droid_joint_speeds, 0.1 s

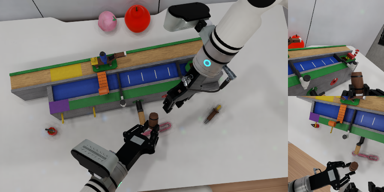R joints 84 76 -143 -56 127 86 14, 308 -38 268, -31 39 -87, 35 -80 -48, 31. L joints -16 -87 173 113 63 -42 -122, 277 16 167, 64 -63 -43, -52 -77 36, 22. Camera 165 48 932, 25 -3 -97, -12 -99 0

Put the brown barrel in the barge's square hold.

[0.00, 0.00, 0.00, 0.00, 0.00, 0.00, 0.00, 0.49, 0.07, 0.07, -0.12, -0.09, 0.26, 0.29, -0.12, 1.00]
